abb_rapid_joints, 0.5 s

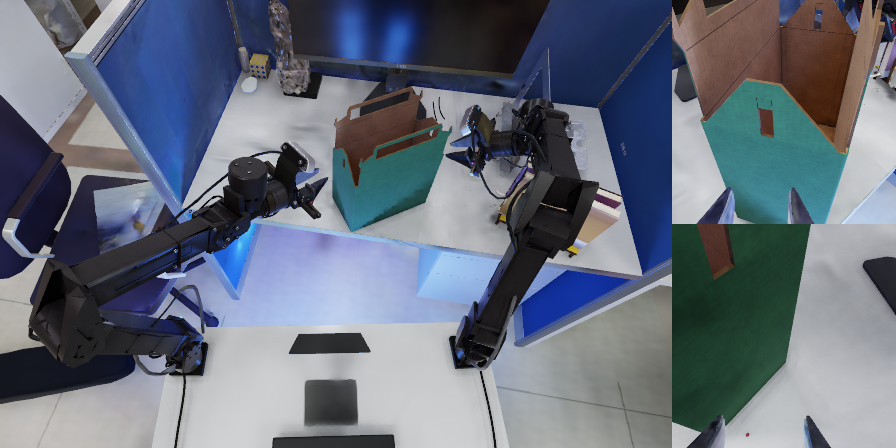R joints -21 112 96 -59 -54 -77, 441 -309 163, 40 72 -58, 89 -45 5, 39. L joints -38 74 48 11 10 6, 316 16 229, 62 -74 -28, -77 -64 -1, 28. Camera -164 0 858, 50 -2 -86, -3 -100 1
T_ROB_R: MoveAbsJ [-20.9,111.9,96.5,-59.3,-53.9,-77.4], vmax, fine, tool0;
T_ROB_R: g_MoveTo 38.5;
T_ROB_L: MoveAbsJ [-37.8,74.3,47.8,10.8,9.6,6.4], vmax, fine, tool0;
T_ROB_L: g_MoveTo 27.8;

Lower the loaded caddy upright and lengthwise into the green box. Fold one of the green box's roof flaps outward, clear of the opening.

T_ROB_R: MoveAbsJ [-30.1,88.0,91.5,-62.3,-32.6,-42.7], vmax, fine, tool0;
T_ROB_R: g_MoveTo 40.0;
T_ROB_L: MoveAbsJ [-41.8,85.3,77.5,-22.1,17.1,13.4], vmax, fine, tool0;
T_ROB_L: g_MoveTo 28.0;
